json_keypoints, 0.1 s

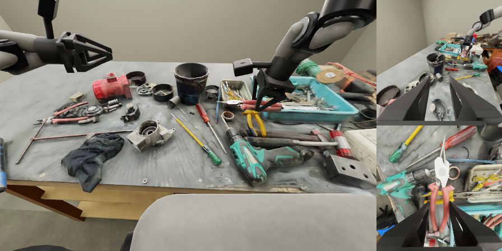R 402 -143 109, 2 18 -98, 99 -12 0, 41. L 469 276 225, 37 -91 -17, -93 -37 0, 39. Base. Camera 62 61 364, 70 0 -71, 0 -100 0
{"right": {"points": [399.7, -163.6, 226.7, 371.8, -138.9, 108.6, 432.5, -146.2, 108.6]}, "left": {"points": [424.7, 385.9, 245.7, 441.3, 265.2, 224.8, 496.4, 287.3, 225.1]}, "base": [0.0, 0.0, 0.000]}

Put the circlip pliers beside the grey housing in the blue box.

{"right": {"points": [408.1, -175.2, 224.5, 399.3, -152.3, 106.6, 419.1, -154.6, 106.4]}, "left": {"points": [424.9, 385.8, 245.5, 441.2, 265.0, 224.7, 496.6, 287.2, 224.9]}, "base": [-0.1, 0.1, 0.000]}
